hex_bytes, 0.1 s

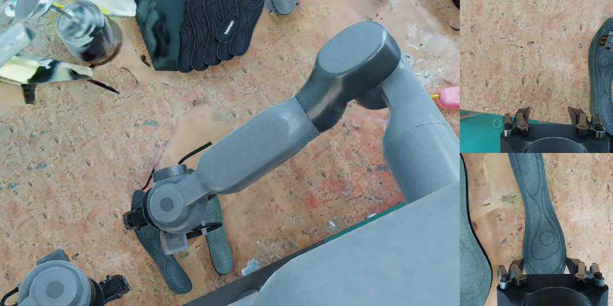R -176 1101 119, -29 96 3, -91 -27 -30, 69. L -233 1009 -45, -1 100 -3, 85 3 52, 65. Camera 1130, 0 97 23, 100 0 0

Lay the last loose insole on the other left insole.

7FF7FC8008117FB7F6000800800800800800800414
